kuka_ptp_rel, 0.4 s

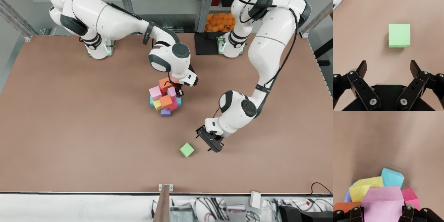R joints 30 47 36 -75 -28 114 -43, 431 74 150, 0 0 -100, 94 35 0, 54. L joints -11 43 -14 -89 -7 152 36, 741 215 120, 28 -32 -91, -75 -66 0, 88. Camera 830 28 935, -33 -2 -94, 0 100 -2

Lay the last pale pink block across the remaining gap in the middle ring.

R: PTP_REL {A1 0.13, A2 -0.19, A3 -0.13, A4 -0.25, A5 -0.25, A6 0.15, A7 0.25}
R: GRIP(88.4)
